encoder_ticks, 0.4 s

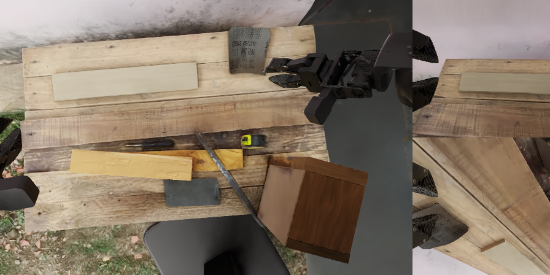R joints -38 -84 69 -71 16 -42 8, 421 -477 39, 51 41 -76, 70 30 64, 28. L joints -97 54 -105 -124 5 46 -29, 567 115 206, 64 -29 -71, -65 29 -70, 24. Camera 305 -210 758, 7 -4 -100, -50 -87 0
1612,1092,2838,1235,2228,1574,2140,28,947,2661,859,632,2106,2576,1717,24

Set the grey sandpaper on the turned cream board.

1611,1116,2840,1235,2230,1604,2144,12,947,2661,859,632,2106,2576,1717,24
